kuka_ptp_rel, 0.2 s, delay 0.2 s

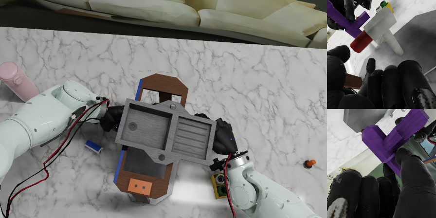R joints -48 -41 -2 -85 8 -15 -47, 472 -91 142, 13 99 0, -99 13 0, 21, tips 18 -134 185, 13 -161 183, -10 -138 116, 10 -132 107, 20 -121 92. L joints 11 -62 35 -56 -97 20 -36, 476 42 116, 2 -99 10, -5 -10 -99, 44, tips -11 128 195, -7 182 199, -10 135 108, 3 134 100, 19 124 93. Camera 168 -31 1122, 34 3 -94, 8 -100 0

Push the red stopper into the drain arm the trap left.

R: GRIP(0.0)
L: PTP_REL {A1 0.10, A2 -1.11, A3 -0.25, A4 0.76, A5 -0.19, A6 0.89, A7 -0.21}
L: GRIP(42.5)
